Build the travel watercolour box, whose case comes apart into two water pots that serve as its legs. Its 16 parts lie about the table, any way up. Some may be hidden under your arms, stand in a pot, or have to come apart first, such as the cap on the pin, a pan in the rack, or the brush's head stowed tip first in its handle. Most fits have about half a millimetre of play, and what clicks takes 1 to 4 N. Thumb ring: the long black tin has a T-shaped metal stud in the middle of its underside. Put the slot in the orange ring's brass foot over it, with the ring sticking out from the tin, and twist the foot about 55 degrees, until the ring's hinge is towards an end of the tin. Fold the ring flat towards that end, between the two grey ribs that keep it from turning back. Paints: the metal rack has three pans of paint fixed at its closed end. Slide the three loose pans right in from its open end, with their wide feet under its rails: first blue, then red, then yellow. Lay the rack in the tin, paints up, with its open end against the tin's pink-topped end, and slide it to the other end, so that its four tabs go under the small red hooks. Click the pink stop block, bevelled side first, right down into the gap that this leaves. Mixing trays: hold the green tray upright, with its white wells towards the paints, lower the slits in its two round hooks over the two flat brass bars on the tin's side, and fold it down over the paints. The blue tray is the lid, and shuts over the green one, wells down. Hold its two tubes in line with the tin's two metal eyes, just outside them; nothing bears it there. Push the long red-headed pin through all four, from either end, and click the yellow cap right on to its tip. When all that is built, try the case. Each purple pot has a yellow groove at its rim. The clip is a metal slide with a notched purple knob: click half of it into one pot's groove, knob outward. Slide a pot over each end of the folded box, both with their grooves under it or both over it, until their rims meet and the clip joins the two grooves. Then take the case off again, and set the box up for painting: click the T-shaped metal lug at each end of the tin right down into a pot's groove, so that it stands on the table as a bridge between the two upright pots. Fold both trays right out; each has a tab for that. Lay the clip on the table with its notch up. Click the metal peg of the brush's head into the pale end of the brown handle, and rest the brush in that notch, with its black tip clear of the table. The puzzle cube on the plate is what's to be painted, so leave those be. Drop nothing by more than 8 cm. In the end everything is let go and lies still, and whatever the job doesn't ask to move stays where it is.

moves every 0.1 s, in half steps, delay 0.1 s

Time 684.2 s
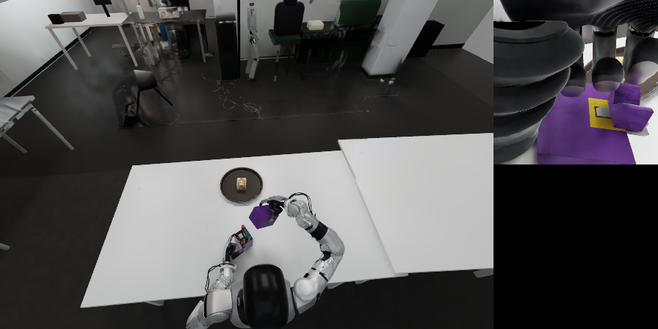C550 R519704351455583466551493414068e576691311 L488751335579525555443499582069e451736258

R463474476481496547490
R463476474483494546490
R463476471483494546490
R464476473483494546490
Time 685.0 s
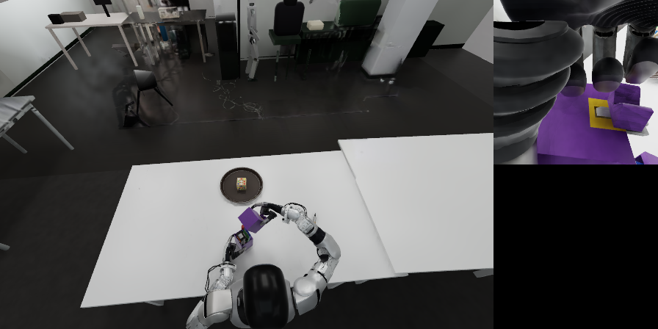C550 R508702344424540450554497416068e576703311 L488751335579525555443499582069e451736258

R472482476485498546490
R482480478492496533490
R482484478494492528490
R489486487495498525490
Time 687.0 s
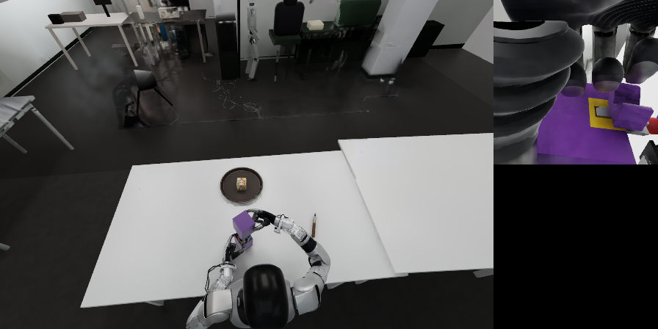C550 R500703339416501445555504416068e572719308 L488751335579525556443499582069e451736258

hold
hold
R502510499
R502518499
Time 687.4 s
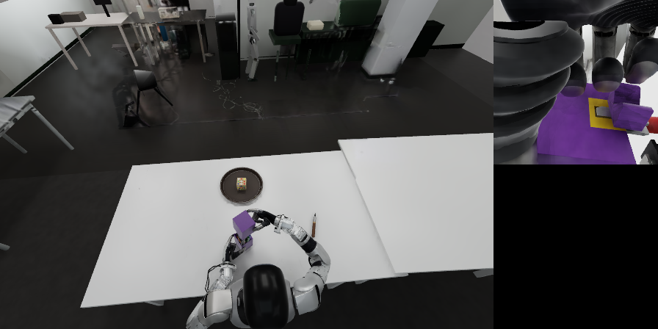C550 R500703339417500445555504417068e572720307 L488751335579525556443499582069e451736258

R501524502
R499526503
R499528503
R498528501
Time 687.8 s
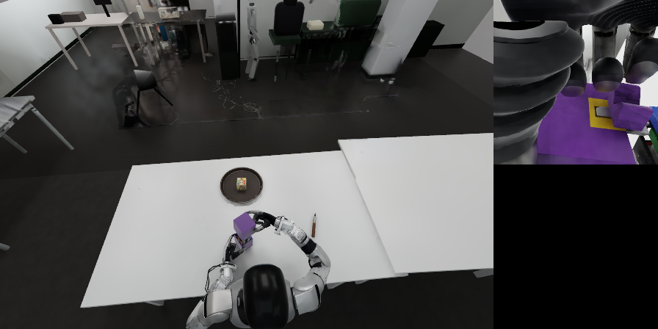C550 R501706339417499445555504417068e572721306 L488751335579525556443499582069e451736258

R496526500
R495524498
R495524498
R496524500
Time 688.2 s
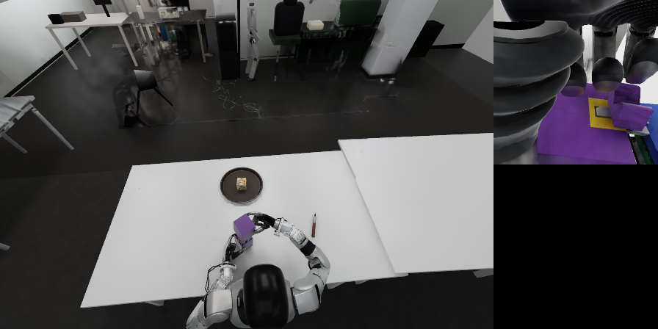C550 R501709338417499445555504417068e571723305 L488751335579525556443499582069e451736258

R496518500
R496518502
R498520501
R498516501
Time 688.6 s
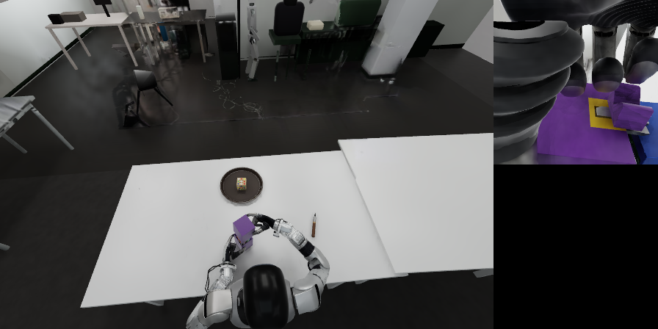C550 R500712338417499445555505417068e571724304 L488751335579525556443499582069e451736258

R498518501
R497520499
R497518499
R497510499
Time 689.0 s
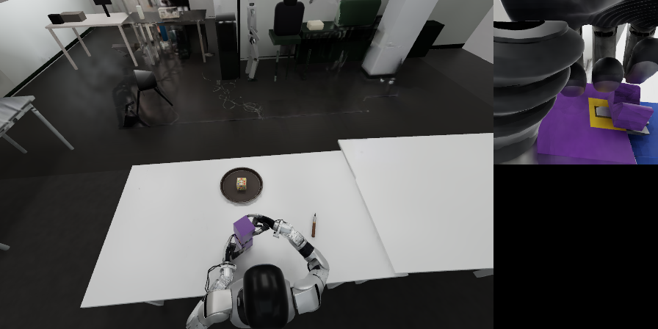C550 R500714338416499445555504416068e571725304 L488751335579525556443499582069e451736258

R497506499
R498506501
R497506499
R497506499
R497506499
R498504501
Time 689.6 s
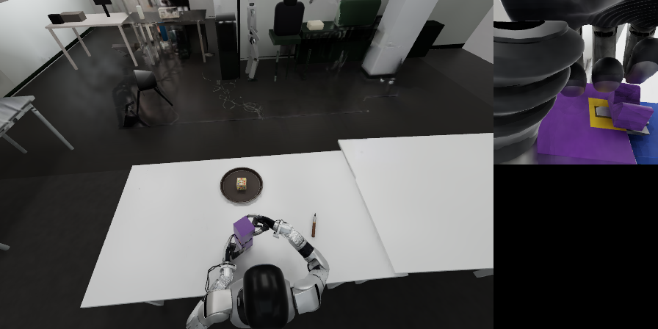C550 R500715338416500445555504416068e571725304 L488751335579525556443499582069e451736258

hold
hold
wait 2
R500506500
R500514500
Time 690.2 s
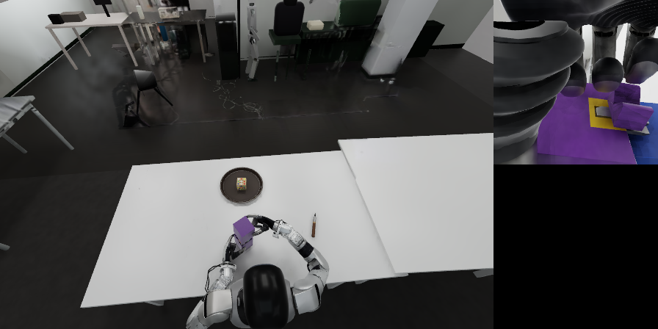C550 R500715339416500445555504416068e571726303 L488751335579525556443499582069e451736258

R500518500
R502520499
R502520499
R503518501
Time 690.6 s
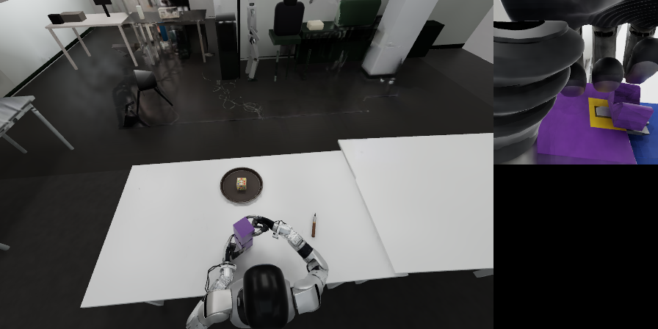C550 R500718339416500445555504416068e570726303 L488751335579525556443499582069e451736258

R501518502
R501518502
R498518505
R497516508497502499490
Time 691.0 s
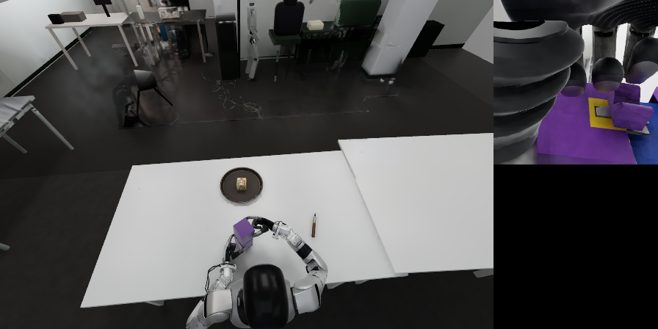C550 R500720339417500445555504417068e569728303 L488751335579525556443499582069e451736258

R499512507
R499510507
R496514511496502497490
R496516511
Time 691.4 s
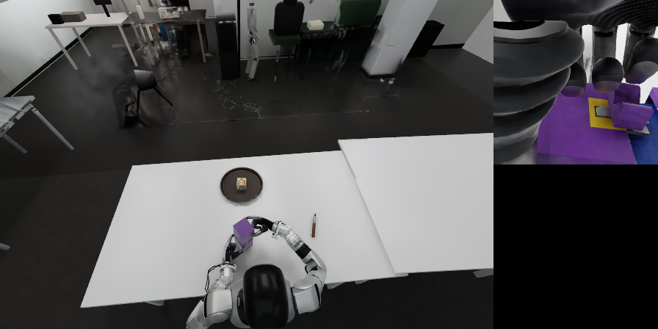C550 R499721340417499445555505417068e568728303 L488751335579525556443499582069e451736258

R497518508496502496490
R500518504496502496490
R500518504496504496490
R500518504496504496490
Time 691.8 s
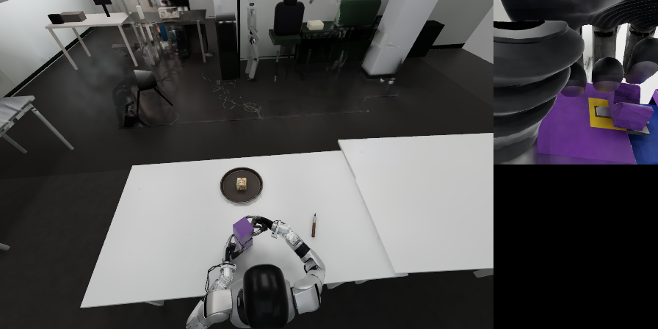C550 R499721340417498444556505417068e568728303 L488751335579525556442498582069e451736258

R500518504496504496490
R500518504496504496490
R500518504495504494490
R500518504495504494490
R500518504495504494490
R500518504496504493490
R500518504497504495490
R500518504496504496490
R500518504495504494490
R500520504495504494490
R501512502496504493490
R504504498497504495490
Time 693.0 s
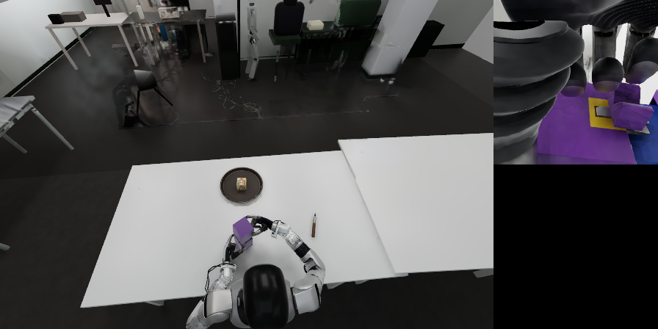C550 R499721340417498444556506417068e568728303 L488751335579525556442498582069e451736258

R506498495497504495490
R506488490500502500490
R505486488
R507490492
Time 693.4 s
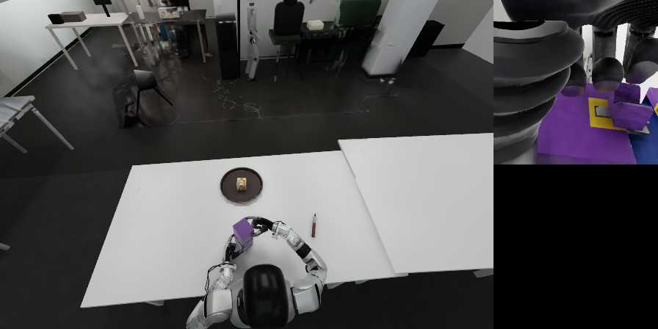C550 R500721339416502445555503416068e569727303 L488751335579525555443499582069e451736258

R506496495
R505500497
R504504498
R502506499
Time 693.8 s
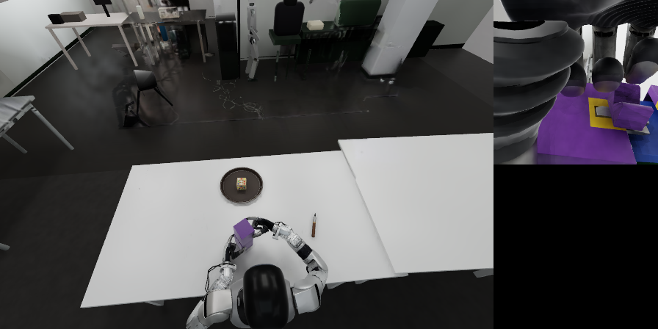C550 R500721339416501445555504416068e570728302 L488751335579525555443499582069e451736258

R501510502
R501512502
R499512503
R499510503
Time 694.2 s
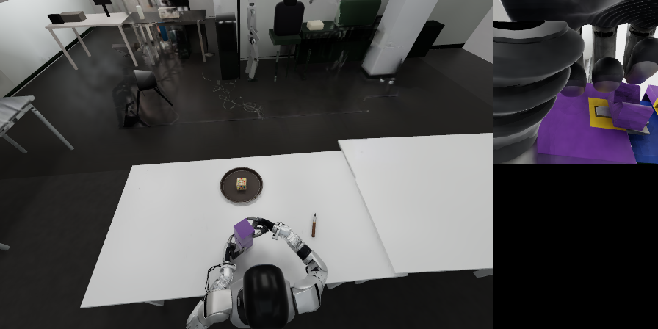C550 R500722339416500445555504416068e569728302 L488751335579525555443499582069e451736258

R498508505
R497506508
R495504509497500499490
R496502511
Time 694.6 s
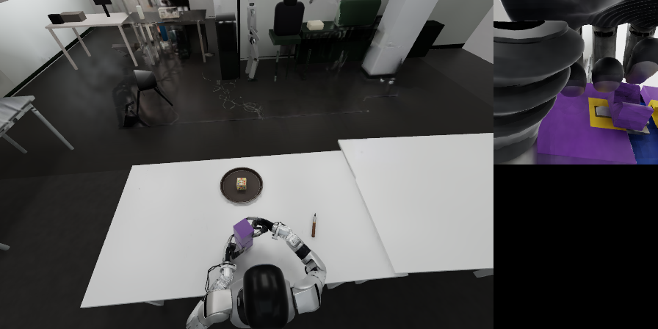C550 R499723340416500445555504416068e568729302 L488751335579525555443499582069e451736258

R499502507
R500502504
hold
hold
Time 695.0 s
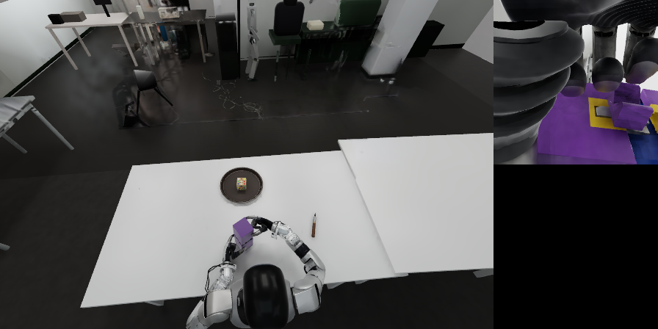C550 R499723341416500445555503416068e568728303 L488751335579525555443499582069e451736258

hold
R499500503497502499490
R497502504496502497490
R496504504496502496490
R496504502
hold
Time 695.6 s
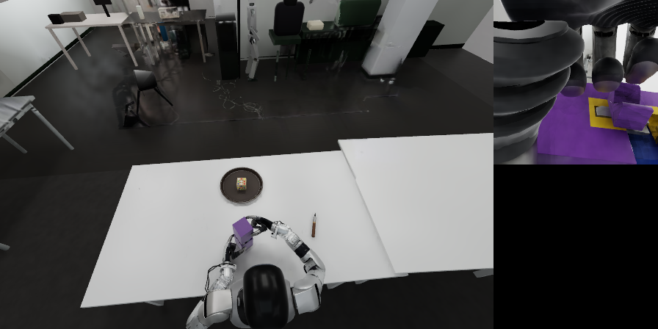C550 R499724342416501446554500416068e567728303 L488751335579525555443499582069e451736258

R500502500
R500504500
R500504500
R500504500
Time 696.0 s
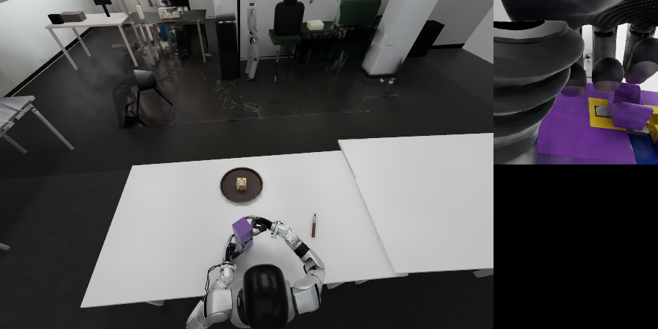C550 R499724342416500446554500416068e567728303 L488751335579525555443499582069e451736258

R500506500
R500508500
R502508499
R502508499
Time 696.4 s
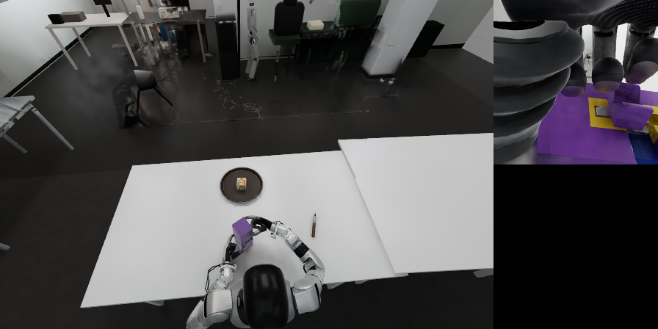C550 R498725342416500446554500416068e567728303 L488751335579525555443499582069e451736258

R502510499
R502510499
R502508499
R502508499
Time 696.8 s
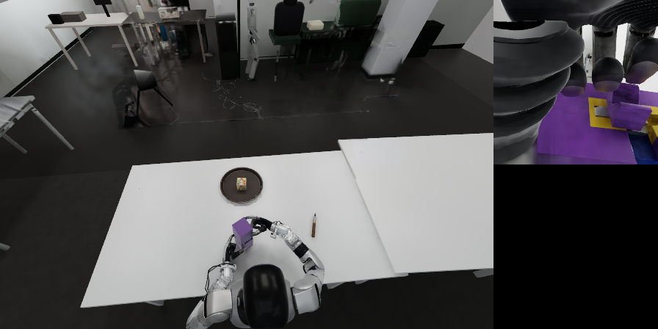C550 R498725342416500446554501416068e567729303 L488751335579525556443499582069e451736258

R502508499
R502508499
R500508500
R500506500
